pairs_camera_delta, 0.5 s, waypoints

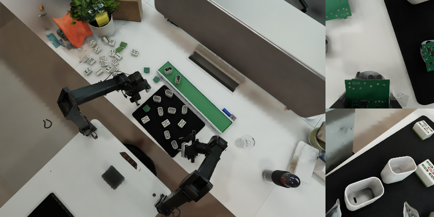R 102 198 977, -81 -5 58, 3 -100 -6, 61. L -163 -78 1046, 10 20 97, 40 89 -22, 38. Camera 1071, 0 -24 -97

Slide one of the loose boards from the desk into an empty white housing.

R: position x=-25 y=+14 z=+35 rotation rx=-15.0 ry=-6.0 rz=+1.8 grip=+1 | L: position x=-1 y=+0 z=+0 rotation rx=+0.1 ry=-0.2 rz=+0.0 grip=-12
